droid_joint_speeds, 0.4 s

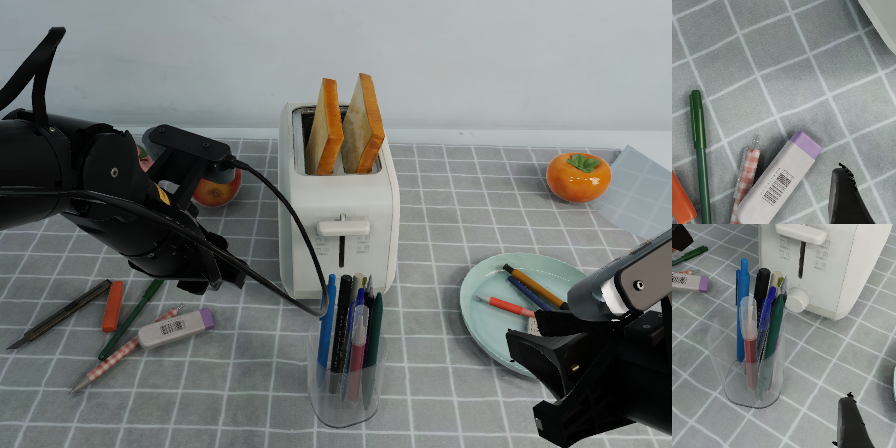R joints 35 57 -29 -17 8 16, 260 -130 195, 71 44 -55, 53 -84 2, 25. L joints -20 98 -68 -3 36 5, 392 144 122, 42 -17 -89, -43 -90 -3, 29. Camera 16 29 525, 74 -3 -67, -1 -100 3

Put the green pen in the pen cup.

[0.00, 0.00, 0.00, 0.00, 0.00, 0.00, 0.74, 0.20, 0.39, -0.56, 0.04, 0.60, 0.03, 0.71]
